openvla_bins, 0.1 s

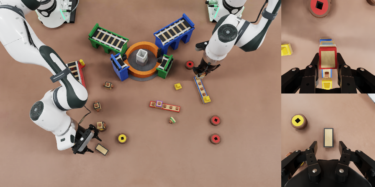R -216 247 979, 43 54 72, -55 80 -26, 58. L 318 -102 1061, 3 33 94, 97 -24 5, 32. Camera 1059, -1 -33 -94

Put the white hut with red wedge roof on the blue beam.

128 128 128 128 128 128 166 128 128 128 128 128 128 1
